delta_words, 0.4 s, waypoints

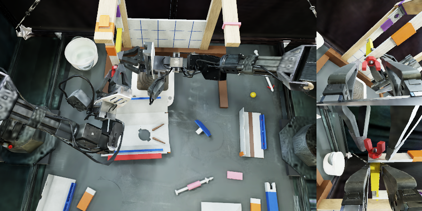R -119 625 386, -100 2 5, -2 -100 -3, 17. L -122 627 346, 3 -3 100, 64 -76 -4, 46. Camera 836, 0 93 36, 100 0 0

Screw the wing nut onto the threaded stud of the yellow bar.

R right 0 tipaway 0 close 13 L right 0 tipnear 1 tipright 22 open 1
